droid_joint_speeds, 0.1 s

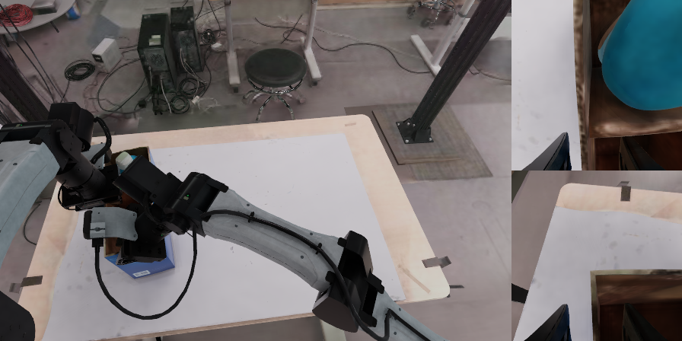R joints 57 151 154 -53 -30 -31, 271 267 161, -13 73 -67, 99 16 -1, 34. L joints 0 108 96 -69 -1 -10, 392 313 153, 16 2 -99, 16 -99 0, 34. Camera 49 38 709, 57 -7 -82, -12 -99 0

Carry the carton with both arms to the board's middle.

[0.00, 0.02, 0.03, -0.02, 0.00, 0.00, 0.66, 0.01, 0.00, 0.02, -0.01, 0.00, 0.01, 0.66]
